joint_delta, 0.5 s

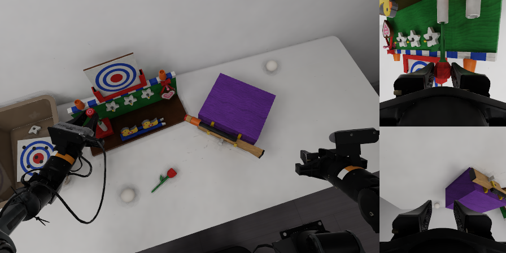R joints -12 42 -30 0 45 0, 200 -341 199, 58 -14 -80, 21 98 -2, 38. L joints 1 117 -52 40 -52 -22, 490 176 150, 83 -51 -24, 53 85 0, 26. Camera 130 -7 767, 37 -11 -92, -30 -96 0

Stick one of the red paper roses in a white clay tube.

R500500500500500500501 L501516499498491511495
